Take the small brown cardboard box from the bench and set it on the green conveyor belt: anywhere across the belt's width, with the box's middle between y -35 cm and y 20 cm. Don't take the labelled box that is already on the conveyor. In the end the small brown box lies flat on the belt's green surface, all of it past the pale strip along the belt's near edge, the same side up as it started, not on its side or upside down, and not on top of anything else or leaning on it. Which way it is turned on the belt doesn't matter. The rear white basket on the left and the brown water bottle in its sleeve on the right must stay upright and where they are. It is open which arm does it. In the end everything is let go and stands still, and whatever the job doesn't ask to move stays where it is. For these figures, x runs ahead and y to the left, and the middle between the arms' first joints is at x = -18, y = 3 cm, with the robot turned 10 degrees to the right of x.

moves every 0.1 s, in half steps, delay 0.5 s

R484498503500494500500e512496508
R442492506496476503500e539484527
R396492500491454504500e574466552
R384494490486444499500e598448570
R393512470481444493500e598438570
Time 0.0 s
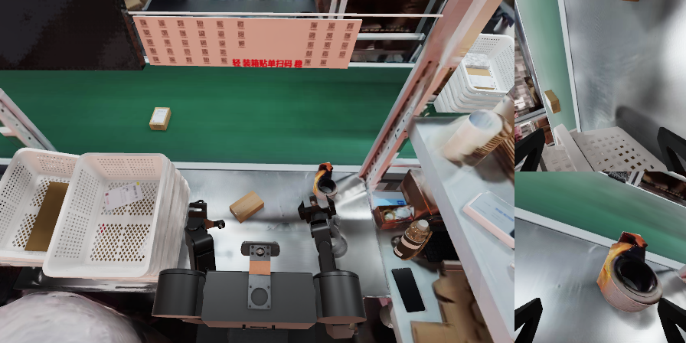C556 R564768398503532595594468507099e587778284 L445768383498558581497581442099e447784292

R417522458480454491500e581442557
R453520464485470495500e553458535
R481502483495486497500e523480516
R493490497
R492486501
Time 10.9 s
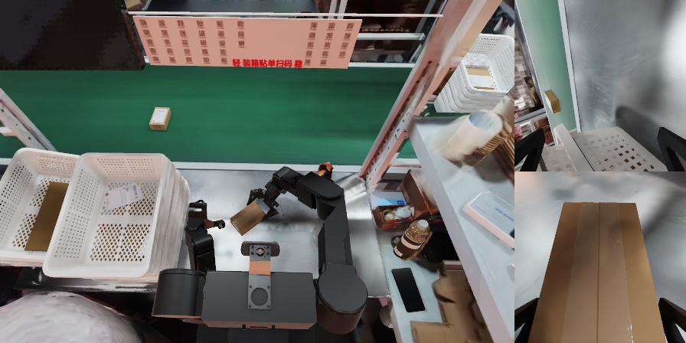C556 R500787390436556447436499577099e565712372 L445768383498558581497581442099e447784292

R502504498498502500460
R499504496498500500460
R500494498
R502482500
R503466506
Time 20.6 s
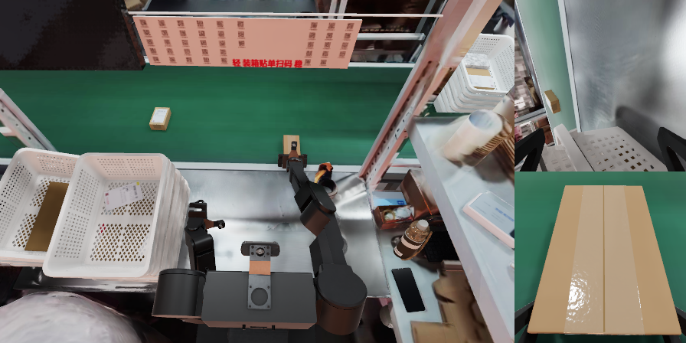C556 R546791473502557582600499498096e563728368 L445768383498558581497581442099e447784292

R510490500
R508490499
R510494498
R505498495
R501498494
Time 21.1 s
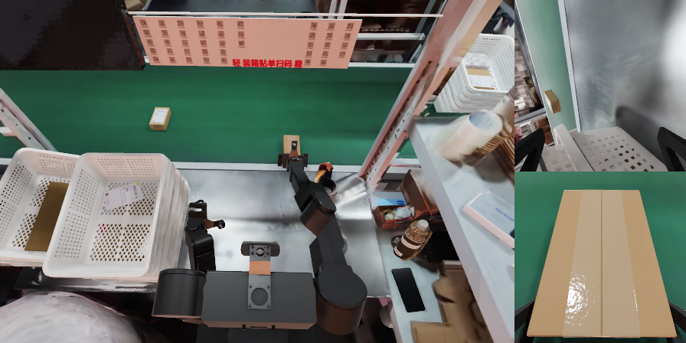C556 R546790474502556582600499498099e563728368 L445768383498558581497581442099e447784292

R499498494
R503502493
R504504491
R504504491
R504502491
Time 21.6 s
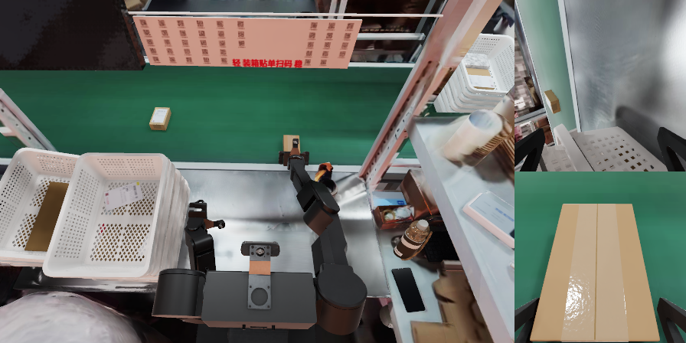C556 R547786475503556583600499497099e566727367 L445768383498558581497581442099e447784292

R503500491
R500500490
R502500489
R502502489
R502500489
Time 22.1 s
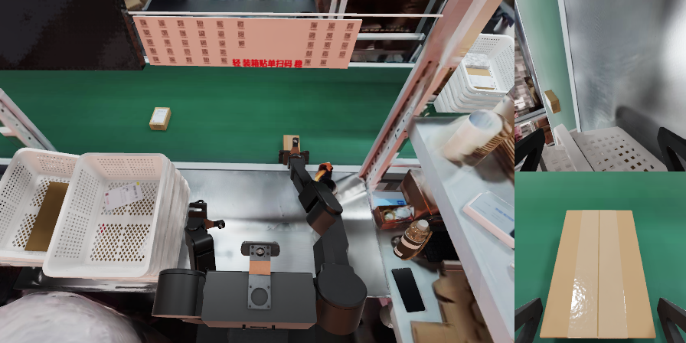C556 R547784474503556583600499497099e569728367 L445768383498558581497581442099e447784292

R502500489
R500500490
R502492479
R503480469
R498472458
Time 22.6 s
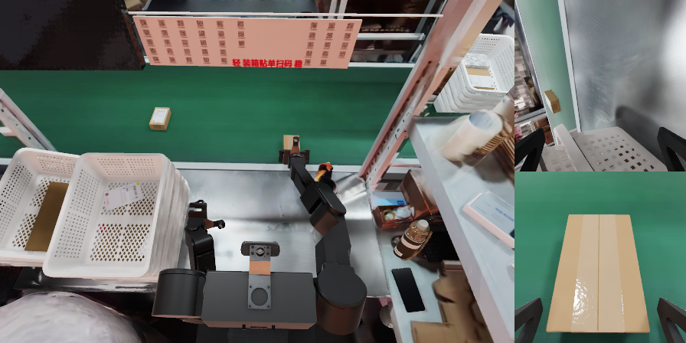C556 R547781473502556583600499497099e572728366 L445768383498558581497581442099e447784292

R491466451
R480478459500492502500
R479488471500492502500
R488498478
R494504479
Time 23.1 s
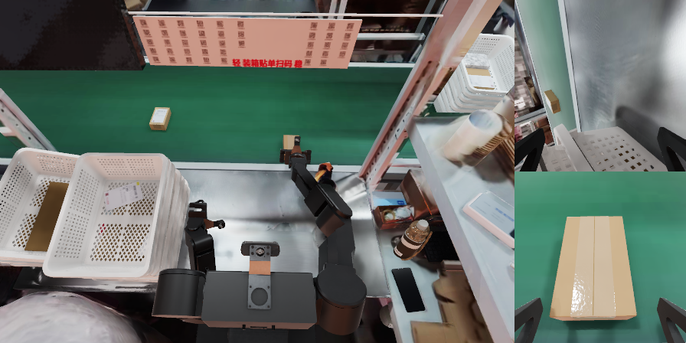C556 R549776469505556582600499495099e579729364 L445768383498558581497581442099e447784292

R500506480
R498506480
R499504482
R498508488
R503510491
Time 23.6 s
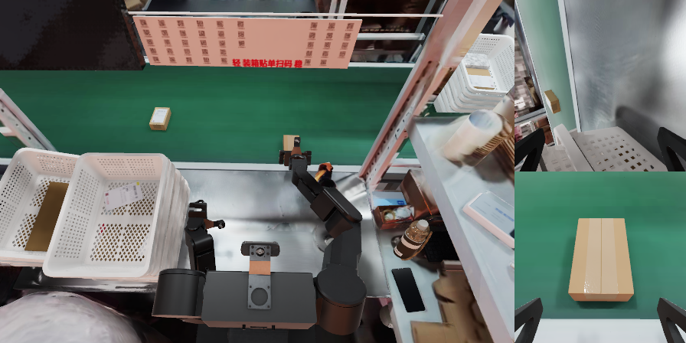C556 R546771463502556583600500498099e586730361 L445768383498558581497581442099e447784292

R505512493
R505512493
R505512493
R505512493
R503510493
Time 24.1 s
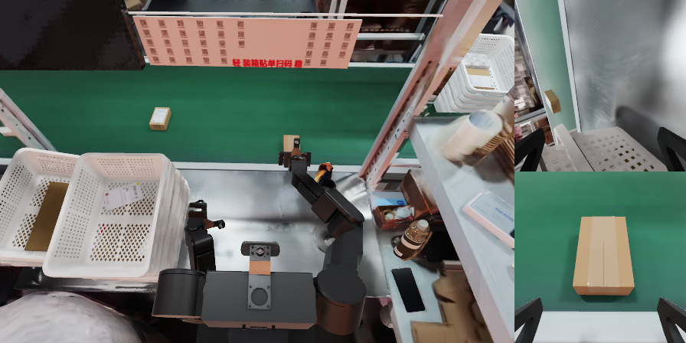C556 R545770461501556583600500498099e587731360 L445768383498558581497581442099e447784292

R501506496
hold
hold
hold
hold
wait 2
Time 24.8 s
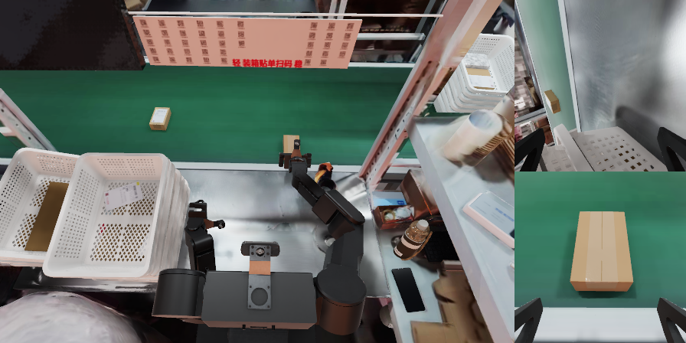C556 R545771460502556583600499498099e588731359 L445768383498558581497581442099e447784292

hold
hold
hold
hold
hold
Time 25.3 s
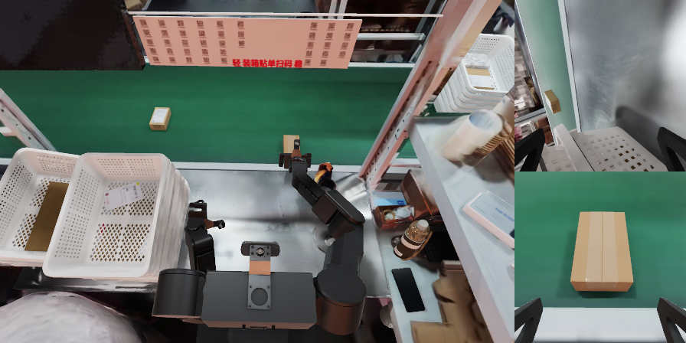C556 R545771460502556583600499498099e588731359 L445768383498558581497581442099e447784292

hold
hold
hold
hold
hold
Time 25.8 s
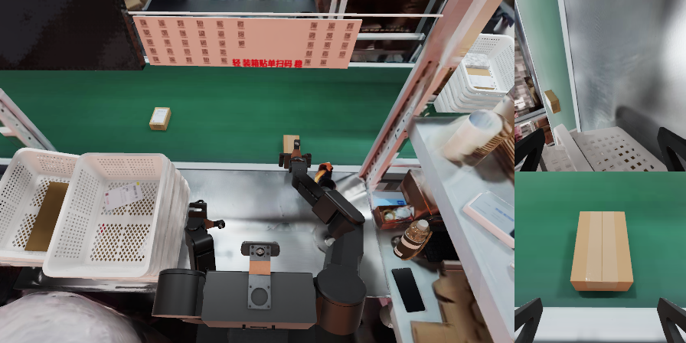C556 R545771460502556583600499498099e588732359 L445768383498558581497581442099e447784292

done
